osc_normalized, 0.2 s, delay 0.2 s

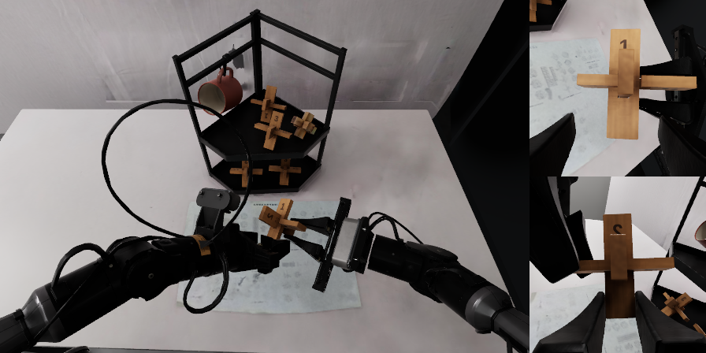R 237 -44 216, 40 90 -18, 90 -35 25, 24. L 208 7 229, 41 -68 -61, -41 -73 55, 70. Camera 10 2 715, 57 2 -82, 2 -100 -1

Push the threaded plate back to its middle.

[0.000, 0.000, 0.000, 0.000, 0.000, 0.000, 0.75, -0.012, -0.018, 0.017, -0.027, 0.000, -0.016, -1.00]
